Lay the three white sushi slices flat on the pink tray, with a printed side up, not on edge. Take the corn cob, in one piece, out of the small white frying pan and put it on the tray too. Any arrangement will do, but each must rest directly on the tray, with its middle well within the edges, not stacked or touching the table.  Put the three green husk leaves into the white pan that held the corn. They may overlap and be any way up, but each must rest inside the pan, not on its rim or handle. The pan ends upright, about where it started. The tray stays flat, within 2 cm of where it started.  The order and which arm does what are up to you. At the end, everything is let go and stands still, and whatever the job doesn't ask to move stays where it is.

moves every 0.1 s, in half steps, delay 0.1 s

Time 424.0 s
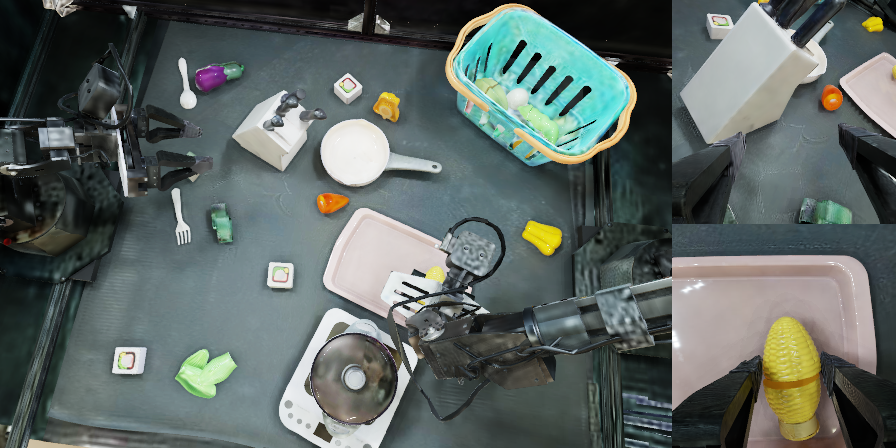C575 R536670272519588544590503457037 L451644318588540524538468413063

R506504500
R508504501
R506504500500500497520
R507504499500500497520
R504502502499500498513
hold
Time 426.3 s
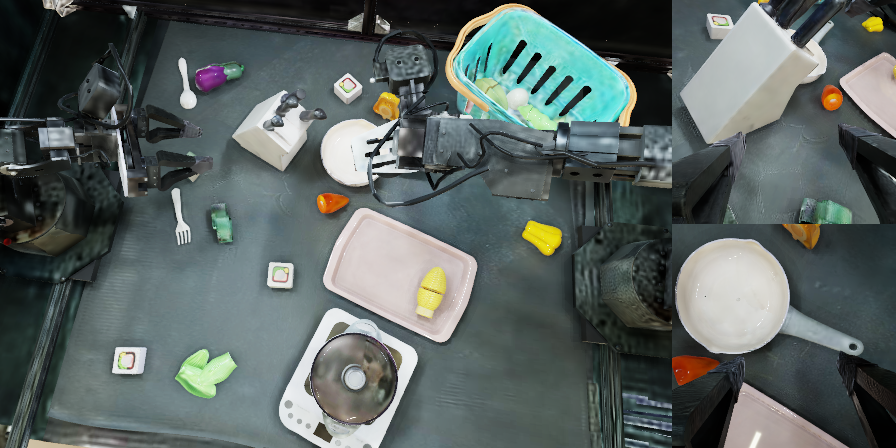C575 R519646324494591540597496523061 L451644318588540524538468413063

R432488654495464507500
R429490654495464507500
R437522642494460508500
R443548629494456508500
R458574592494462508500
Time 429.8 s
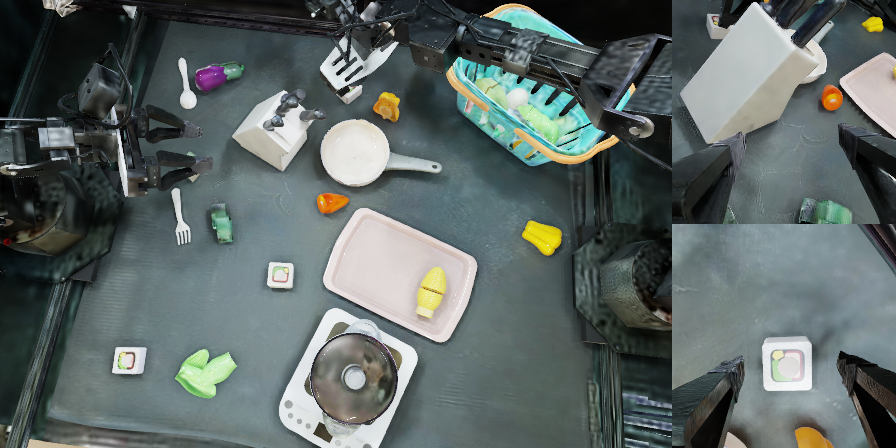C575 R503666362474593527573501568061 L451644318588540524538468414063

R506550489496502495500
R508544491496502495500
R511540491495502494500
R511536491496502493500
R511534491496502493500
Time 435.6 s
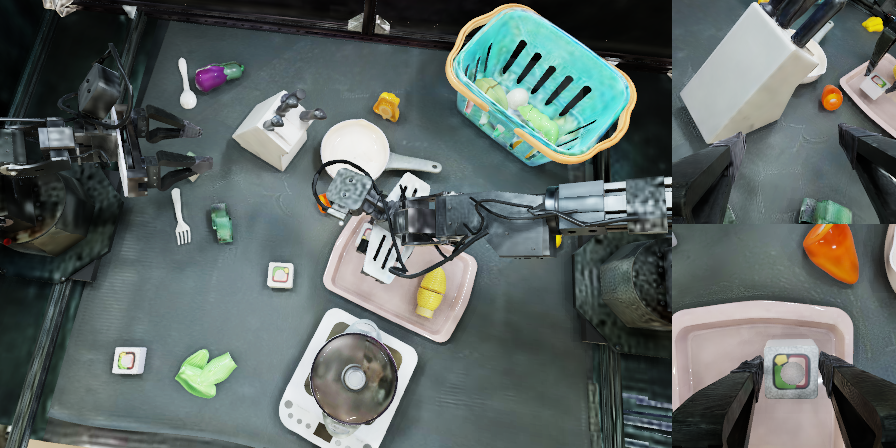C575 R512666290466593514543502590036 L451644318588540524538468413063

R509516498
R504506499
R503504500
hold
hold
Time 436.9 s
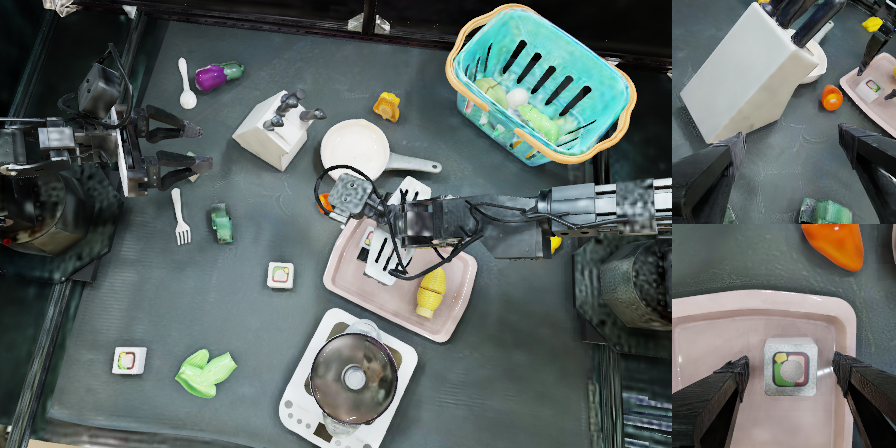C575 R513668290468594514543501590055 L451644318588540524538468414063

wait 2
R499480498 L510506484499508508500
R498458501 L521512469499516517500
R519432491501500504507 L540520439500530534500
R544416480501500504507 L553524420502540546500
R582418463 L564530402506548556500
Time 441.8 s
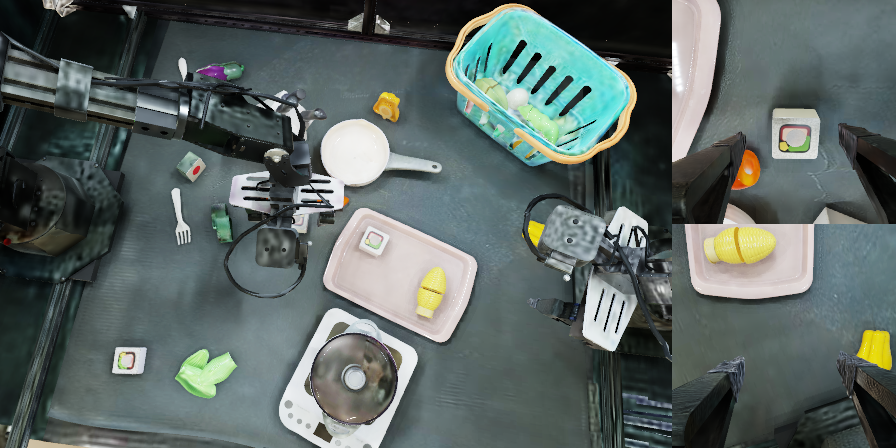C575 R565639270468594514544501590061 L483664296501599484400502509063

L495512504
L494512502
L494512502
L494512502
L496508501
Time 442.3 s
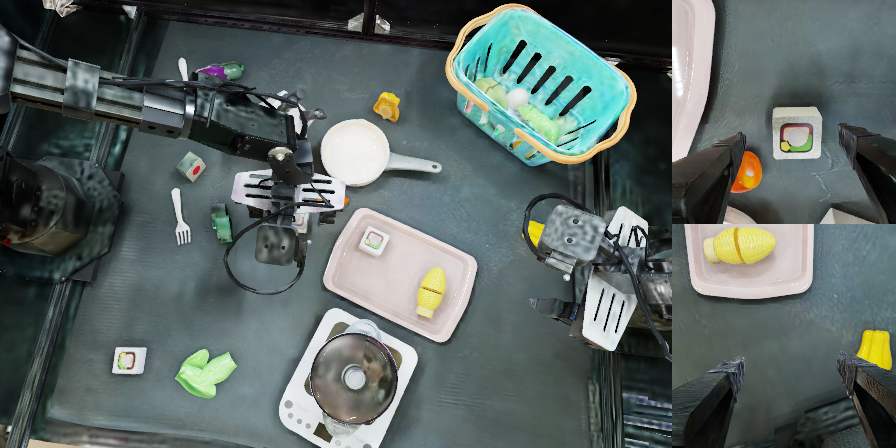C575 R565639270468594514544501590061 L483665296500599483400501509063

L497504503
hold
hold
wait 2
L497516497500504500500
L495532494500510500500
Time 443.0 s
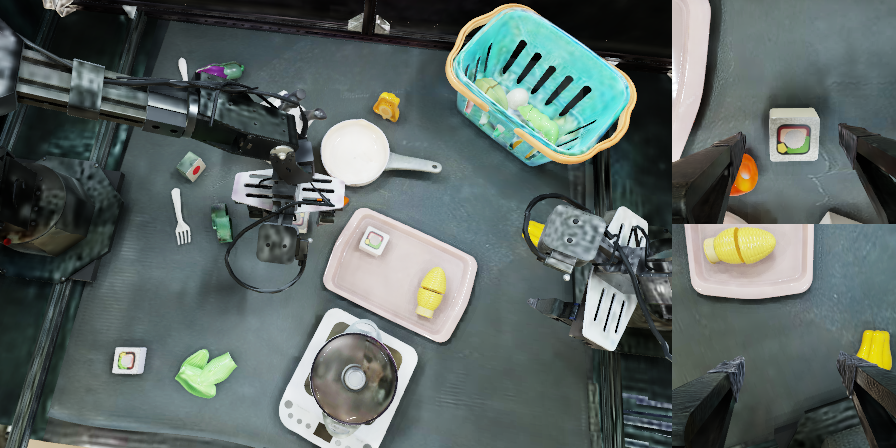C575 R565639270468594514544501590061 L482666296499598482400501509063

L493540492501508502500
L489540494
L489528494
L489518494
L489510494
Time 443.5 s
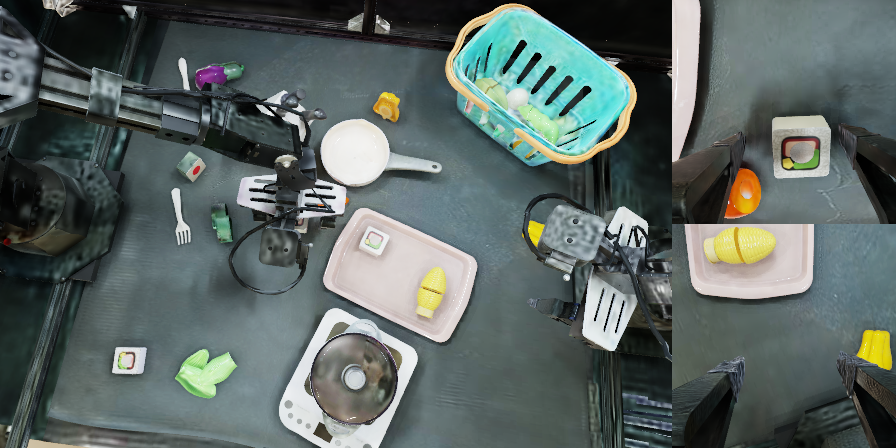C575 R565639270468594514544502590061 L483671297499599483401501511063

L489506494
L489506494500502503463
L492506494501502502462
L495502497500500500476
L496502498500500500489
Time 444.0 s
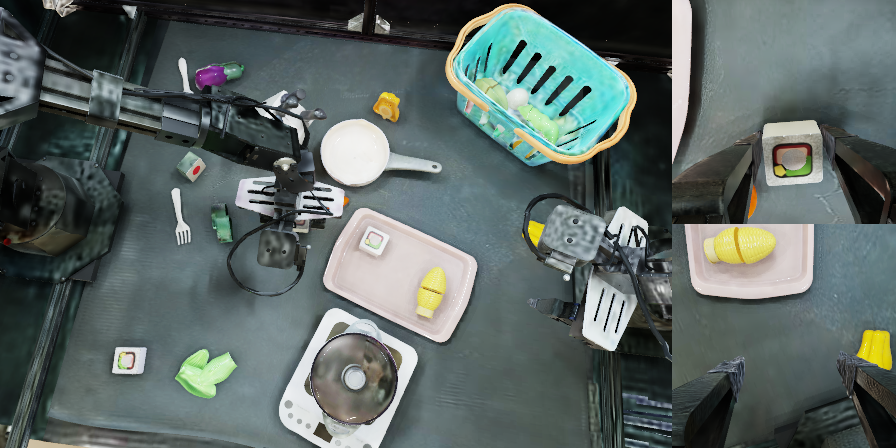C575 R565639270468594514544502590061 L482672296499599483401501512037

L496502498500500500489
L497502497498500501489
L497486497
L497472497
L497452497
L506428500
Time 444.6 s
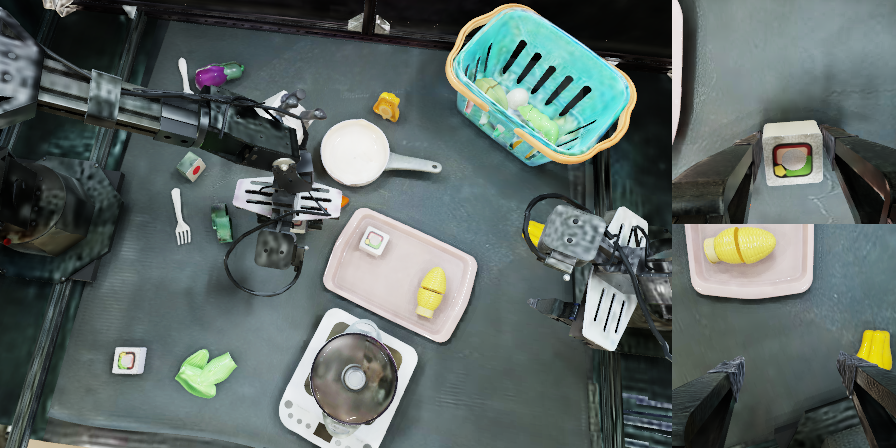C575 R565639270468594514544502590061 L480671296495598482401497512037

L514428501502500493490
L514440501502498493490
L516458500500498494490
L514470501500498494490
L515476503500498494490
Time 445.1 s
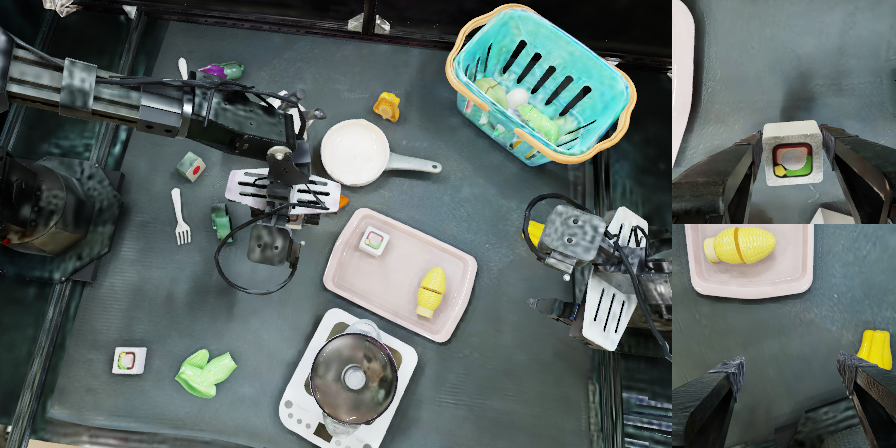C575 R565639270468594514544502590061 L480663296495598483401497513037

L515478503500498494490
L515480503502498493490
L514480501501498492490
L513482502500498494490
L508490501
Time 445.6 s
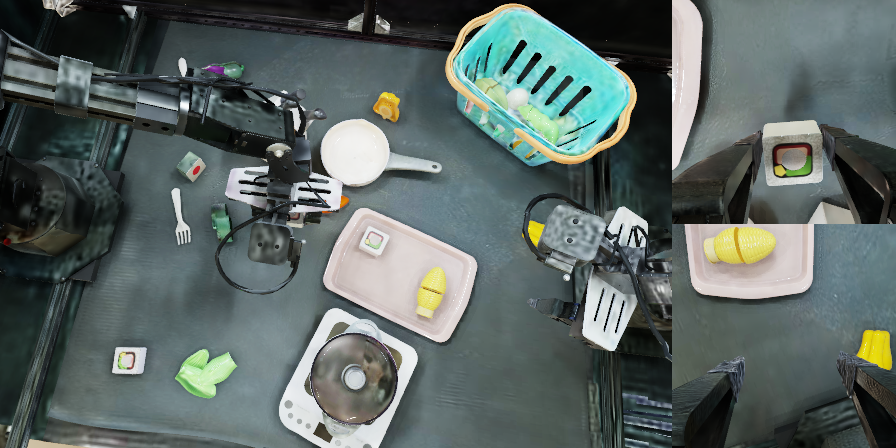C575 R565639270468594514544502590061 L481661296498599483401500512037

L504496502
L500500500
hold
L503482497
L508468493500502500490
L538474470500512500490
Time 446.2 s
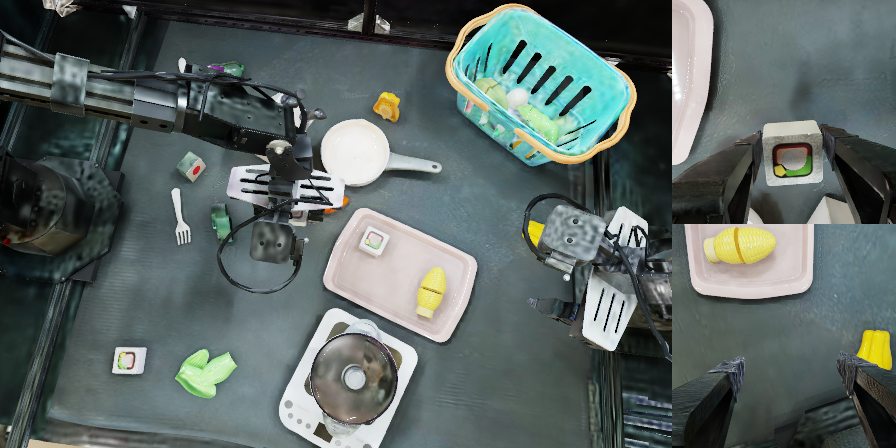C575 R565639270468594514544501590061 L483657295498598483401501512037

L563488448500522500490
L588512424500530503490
L597524416500532503490
L592544420500534503490
L582558429501534502490
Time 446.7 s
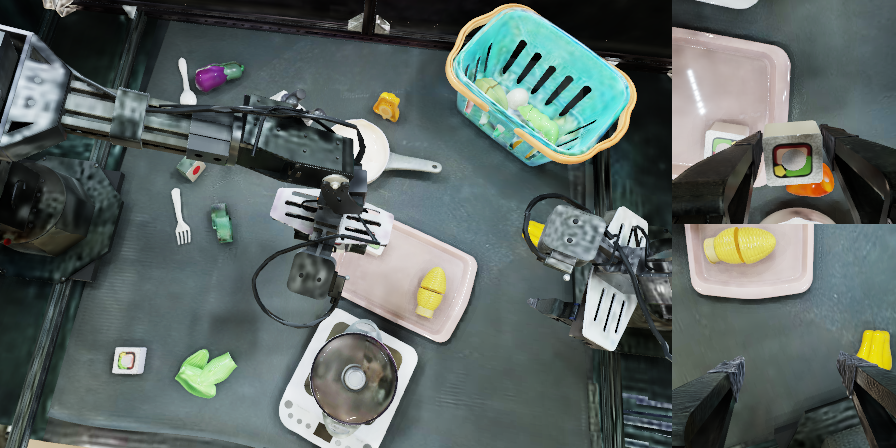C575 R565639270468594514544501590061 L501658281496598483405502530037

L551568455500526503490
L526572478500518503490
L509560495500510503490
L503550497
L501532502
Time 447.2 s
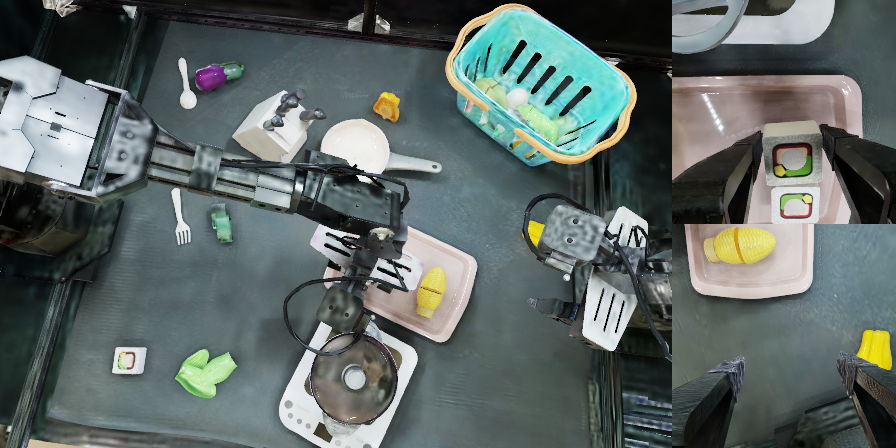C575 R565639270468594514544501590061 L508669275494598484409501542037

L500520503
L496514501
L494514502
L494514502
L496512501
L494510500
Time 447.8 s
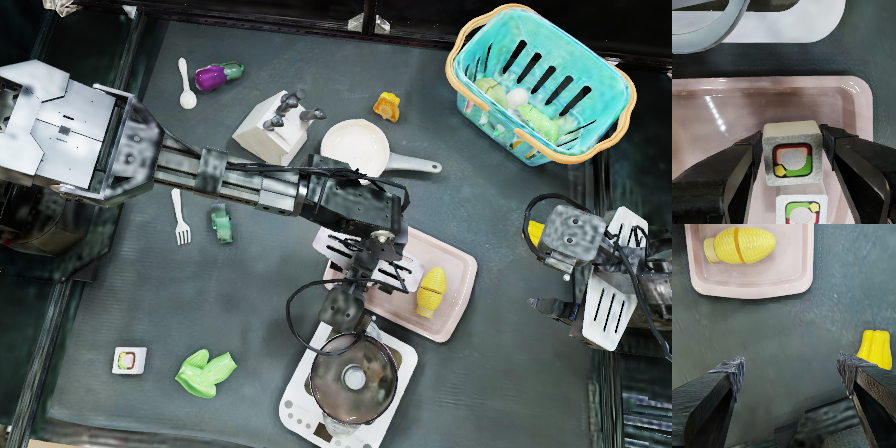C575 R565639270468594514544501590061 L508671275494598484410501543037

L496508501
L496506501
L497504500
L496504501
L497502503
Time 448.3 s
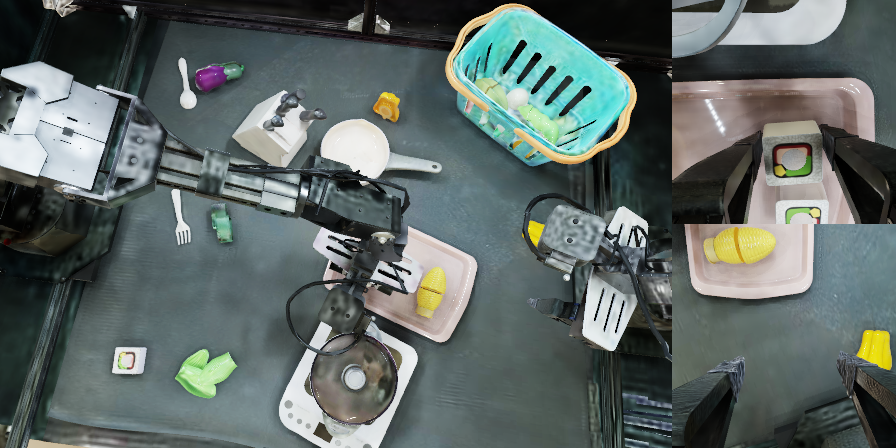C575 R565639270468594514544501590061 L508671275493598484410501543037

hold
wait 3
L500500500502500499514
L500500500502500499513
L500500500500500500509
hold
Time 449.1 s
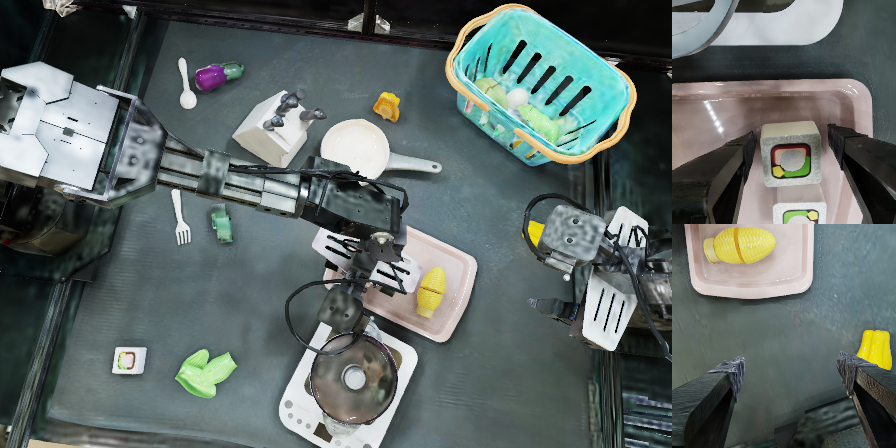C575 R565639270468594514544501590061 L508672275493598484410500543048

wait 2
L500478500
L502458499
L482430492499496498513
L470402484496490495513
L426416466495484497507
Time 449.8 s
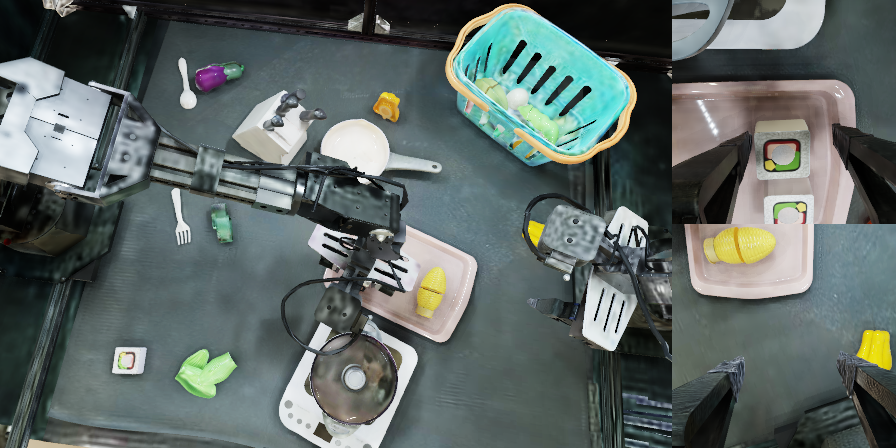C575 R565639270468594514544501590061 L503663275492598483408499539061

L387444449492482499500
L365472439492482499500
L363488439492484499500
L361498443492484499500
L359502445492484499500
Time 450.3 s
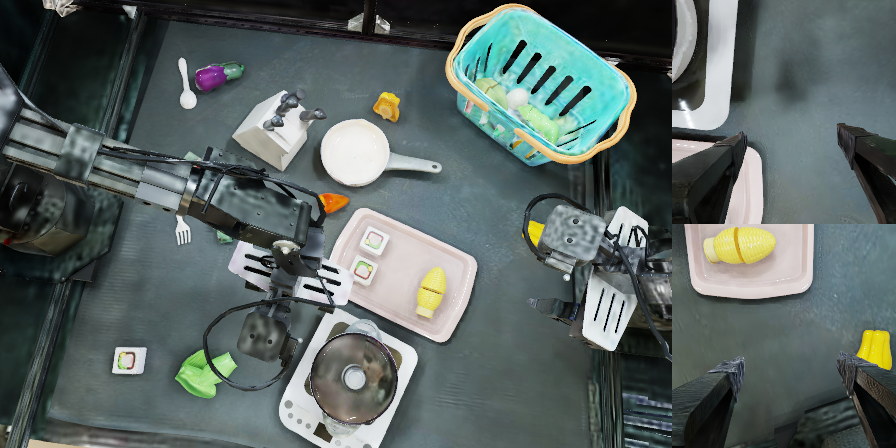C575 R565639270468594514544501590061 L477658264494597477404500527061

L359502445492484499500
L359504445493484501500
L361508446494484502500
L359508445493486501500
L362510448491484502500
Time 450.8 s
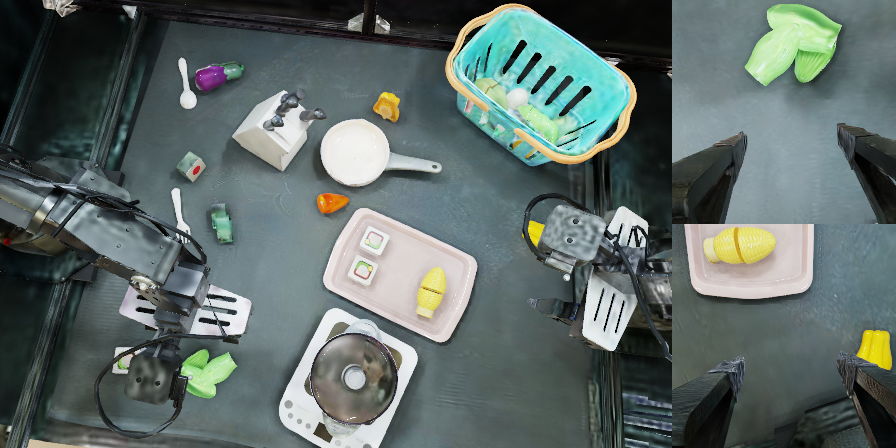C575 R565639270468594514544501590061 L447658251497596471401501514061

L360514449491484502500
L378522457494486502500
L398528464496488501500
L435532477497494503500
L464536489498496501500
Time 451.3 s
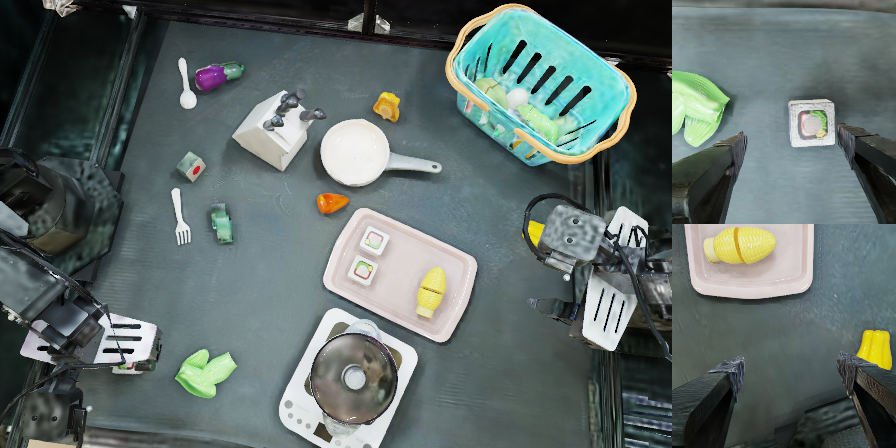C575 R565639270468594514544501590061 L422662241500594465400501504061

L486528499
L493520504
L494514502
L494514505
L494514502
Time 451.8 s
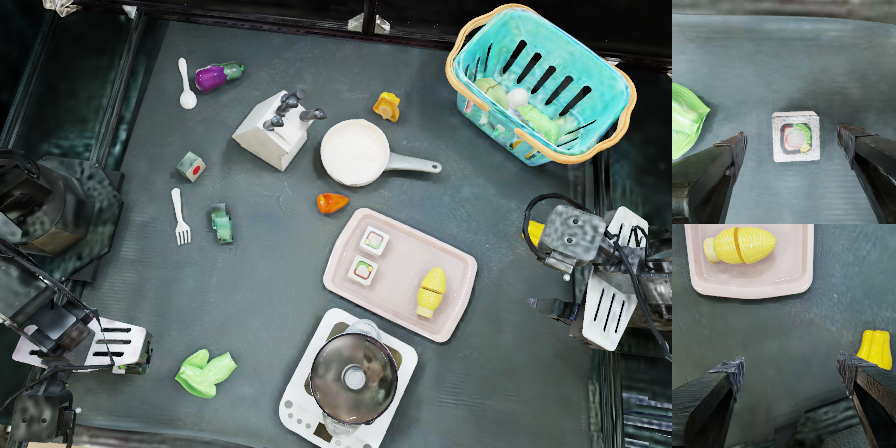C575 R565639270468594514544501590061 L421664241500593464400502503061

L495514504
L496508501
L497506503
hold
hold
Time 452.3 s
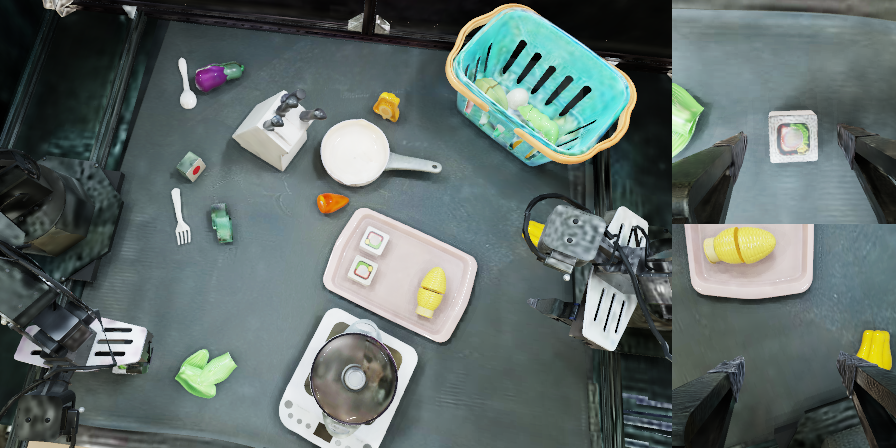C575 R565639270468594514544501590061 L420665241500594465400500502061

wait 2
L498516501501502502500
L500534503
L500540503
L501536502
L501522502
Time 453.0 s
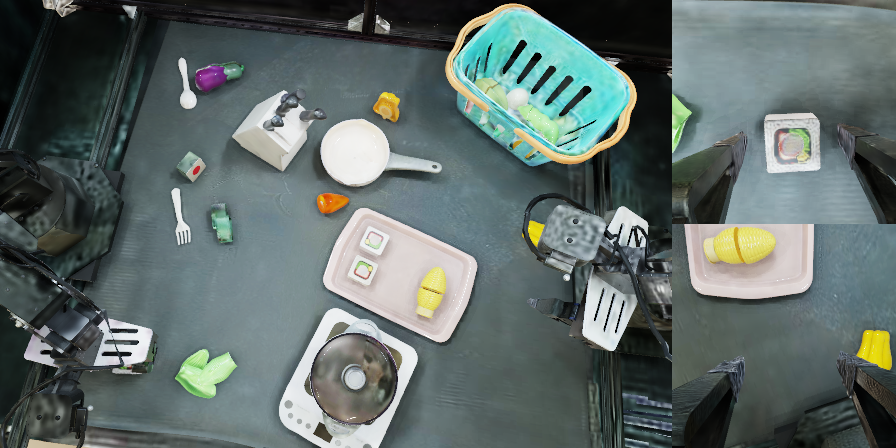C575 R565639270468594514544501590061 L420671242499594466400500503061

L501510502
hold
hold
L501500502499502498464
L500500503499502498464
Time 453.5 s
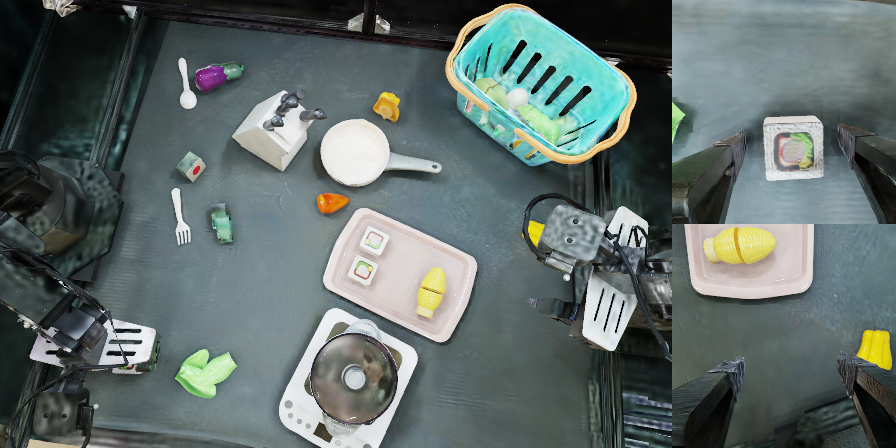C575 R565639270468594514544501590061 L420672242499594466400500503048

L501500502500502500477
L503500500500500500489
L503498500500500500489
L502498499500500500489
L503484500
L503468500
L505448496
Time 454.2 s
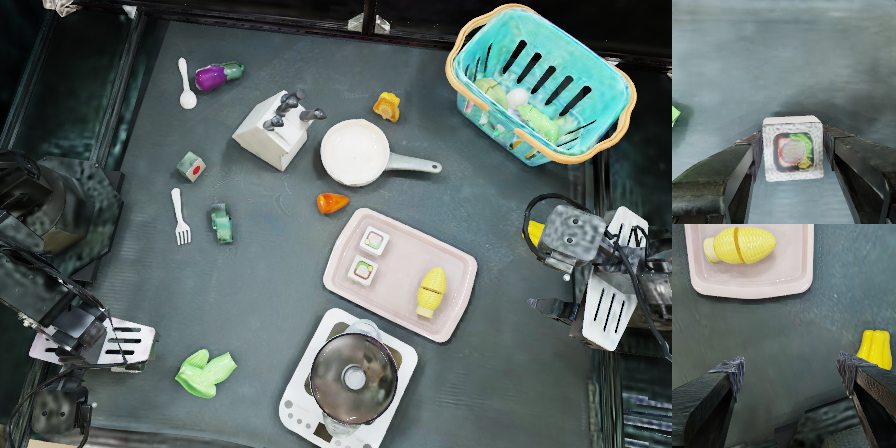C575 R565639270468594514544501590061 L419670243497594467400498504037

L508432491
L511438491
L509450489
L508470491
L508480491
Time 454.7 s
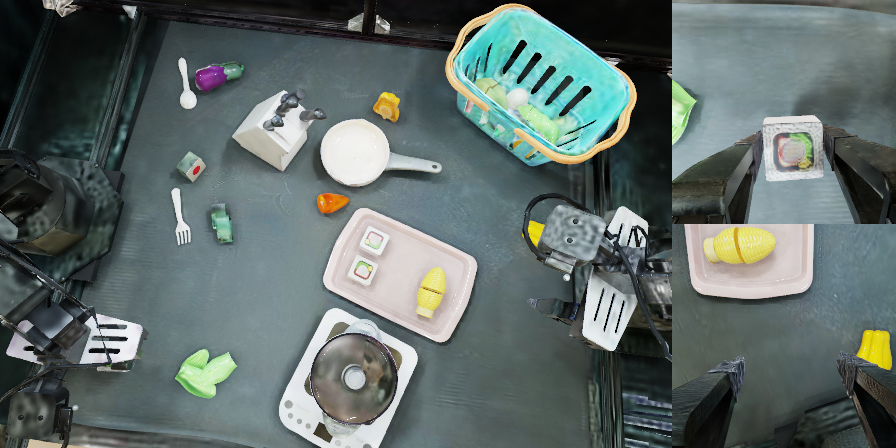C575 R565639270468594514544501590061 L419662243497594467400498504037

L506486489
L508488491
L508488488
L508488488
L506492492
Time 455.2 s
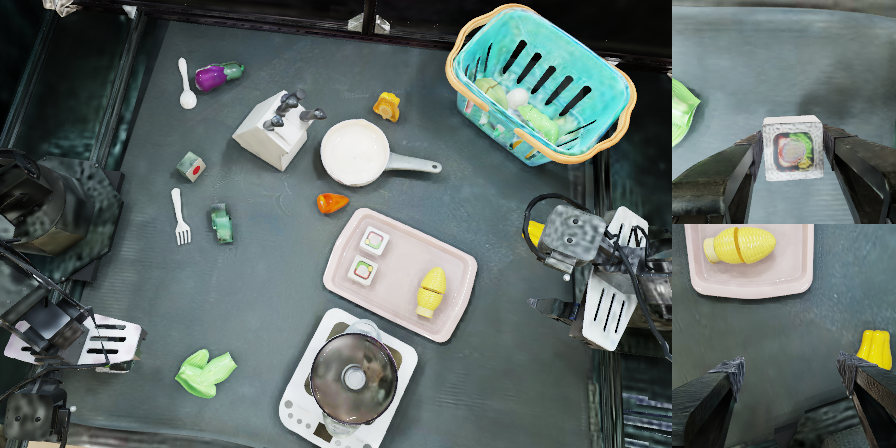C575 R565639270468594514544501590061 L420661242498594467400499504037

L503494495
L502498496
hold
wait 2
L503486503
L511468504
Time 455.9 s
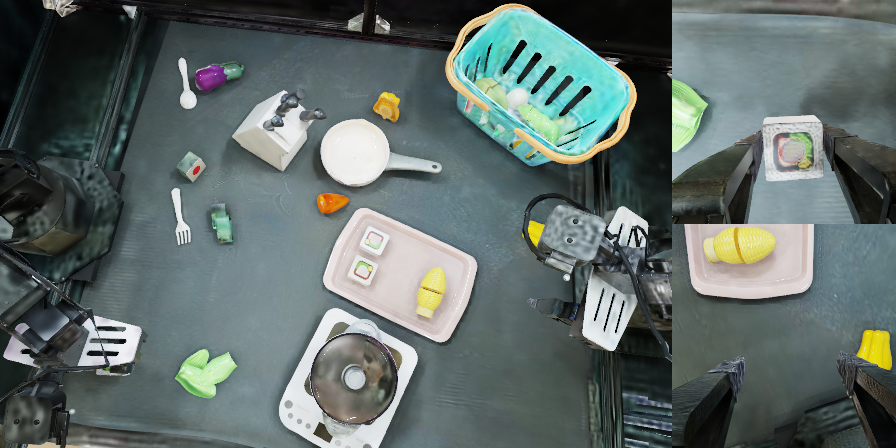C575 R565639270468594514544501590061 L420660242499594466400500504037

L546470516500488500490
L583480529502476499490
L616488542502464499490
L630496546501460502490
L638500550501458502490
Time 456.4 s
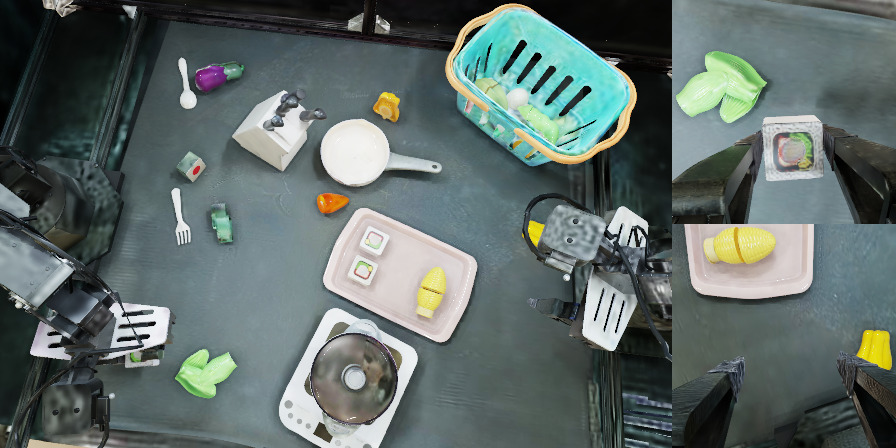C575 R565639270468594514544501590061 L438655247506594466401501485037

L638502550501460502490
L637502548501462502490
L637502551501462502490
L637500551501462502490
L638500550501462502490
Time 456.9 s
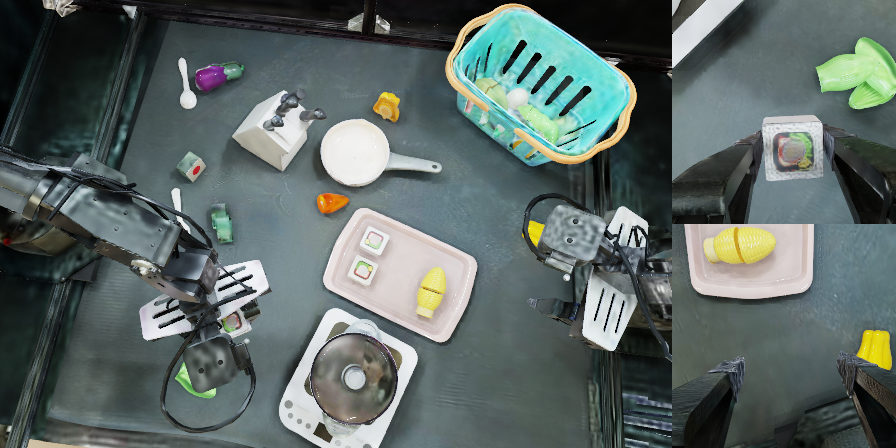C575 R565639270468594514544501590061 L469654257515594469410500456037

L638500550501462502490
L641498550500462500490
L637498551500464500490
L640494551500464500490
L637504551500460500490
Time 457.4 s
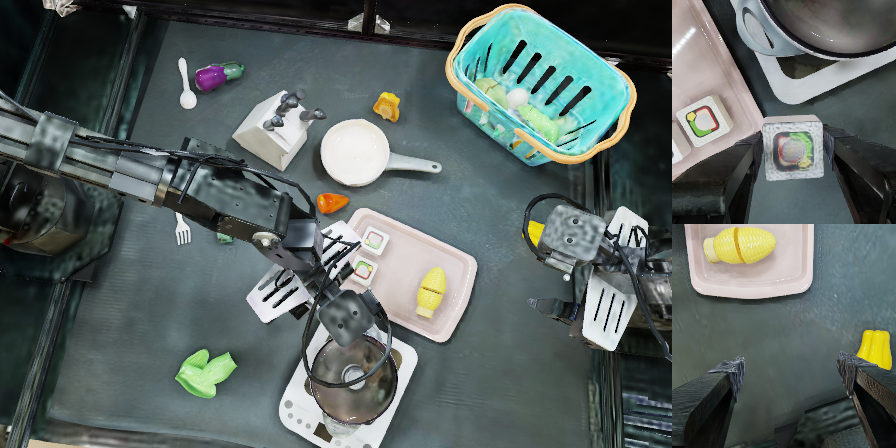C575 R565639270468594514544501590061 L503655268523594476429499429036

L638512552502456499490
L617536547502456499490
L599554538502458496490
L561562524500470497490
L536556517502480496490
